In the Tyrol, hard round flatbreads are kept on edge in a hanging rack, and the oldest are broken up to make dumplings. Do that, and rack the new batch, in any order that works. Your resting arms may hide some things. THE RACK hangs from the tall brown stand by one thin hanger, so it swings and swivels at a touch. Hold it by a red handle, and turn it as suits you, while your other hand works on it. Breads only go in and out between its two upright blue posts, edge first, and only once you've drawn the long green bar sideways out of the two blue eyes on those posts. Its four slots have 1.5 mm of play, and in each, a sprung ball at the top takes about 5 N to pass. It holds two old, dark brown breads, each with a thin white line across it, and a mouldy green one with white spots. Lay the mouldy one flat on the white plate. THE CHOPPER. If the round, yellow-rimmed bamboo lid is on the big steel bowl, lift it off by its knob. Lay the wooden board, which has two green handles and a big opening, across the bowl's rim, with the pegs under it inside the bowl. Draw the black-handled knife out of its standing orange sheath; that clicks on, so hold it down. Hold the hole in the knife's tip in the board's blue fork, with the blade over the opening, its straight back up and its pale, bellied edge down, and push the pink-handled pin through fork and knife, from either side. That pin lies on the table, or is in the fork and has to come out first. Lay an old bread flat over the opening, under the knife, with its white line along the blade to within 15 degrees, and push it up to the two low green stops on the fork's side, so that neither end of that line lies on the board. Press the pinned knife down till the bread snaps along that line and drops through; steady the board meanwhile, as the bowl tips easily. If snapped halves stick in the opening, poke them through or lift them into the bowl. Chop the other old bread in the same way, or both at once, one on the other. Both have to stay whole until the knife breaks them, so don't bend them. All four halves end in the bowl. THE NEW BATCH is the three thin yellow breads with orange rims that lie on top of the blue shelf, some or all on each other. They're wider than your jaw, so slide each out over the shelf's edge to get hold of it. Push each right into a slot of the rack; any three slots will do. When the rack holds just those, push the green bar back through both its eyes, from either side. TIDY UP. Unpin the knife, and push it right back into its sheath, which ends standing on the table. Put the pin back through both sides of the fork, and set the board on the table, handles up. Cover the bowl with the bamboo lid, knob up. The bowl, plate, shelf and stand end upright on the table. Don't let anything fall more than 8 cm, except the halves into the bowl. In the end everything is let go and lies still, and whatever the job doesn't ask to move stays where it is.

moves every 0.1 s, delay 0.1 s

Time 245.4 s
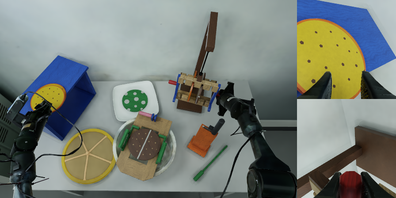C560 R577691365499568574477571434017 L399666342481542589567439543026

L513499487516489485500
L513500488514488486500
L508498492511492492500
L503496496508498496500
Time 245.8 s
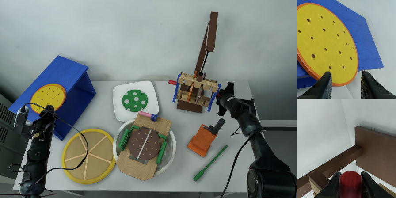C560 R577691365499568574477571434017 L403668338474534591548423542026

L504497496511498494500
L508501496515497491500
L511503495519495488500
L512502497521494487500
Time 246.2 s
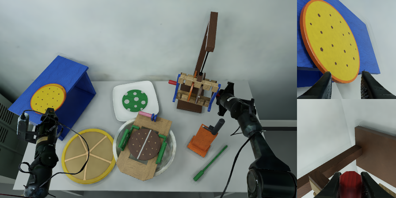C560 R577691365499568574477571434017 L404671337473528592538415537026

L510500498520494488500
L507502499519493486500
L506507501518493485500
L505507502517494486500
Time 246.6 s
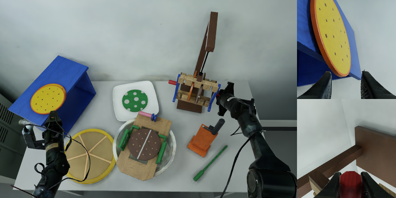C560 R577691365499568574477571434017 L406673336468514594521405522026

L504506503515495488500
L504504503513497490500
L504503505511498492500
L504503506510498492500
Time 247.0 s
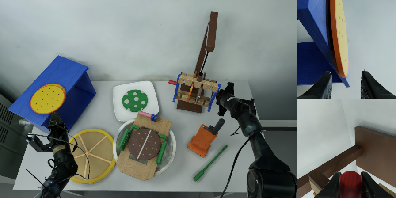C560 R577691365499568574477571434017 L406676337463506593508401509026

L504503507510499493500
L503502506508499494500
L503500504505500497500
L505498503503501499500
